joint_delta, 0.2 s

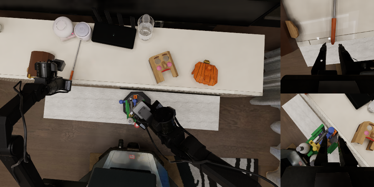R joints 48 93 -68 -2 -11 -18, 371 -32 220, 48 59 -65, 77 -64 -1, 21. L joints 2 113 -85 19 -3 9, 455 333 32, 25 -3 -97, -14 -99 -1, 28. Camera 384 -34 870, 5 1 -100, 8 -100 -1

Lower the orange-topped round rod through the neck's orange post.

R500500500500500500499 L497510506481498501499
